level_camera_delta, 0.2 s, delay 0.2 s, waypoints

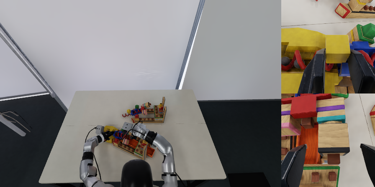R -52 866 429, -30 90 32, 32 -22 92, 61. L -212 931 468, 58 45 68, 80 -45 -39, 24. Camera 1015, 0 74 67, 100 0 0

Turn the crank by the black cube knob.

R497513504499500500495 L500509496497500499486
